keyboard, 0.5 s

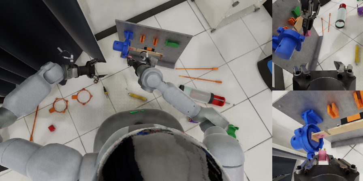R -36 953 361, -36 73 58, 82 54 -17, 22. L -173 975 312, 74 62 28, 2 39 -92, 71. Camera 1268, 0 98 18, 100 0 0

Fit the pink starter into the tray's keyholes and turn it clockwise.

R> d4 w17 x22 L> x1
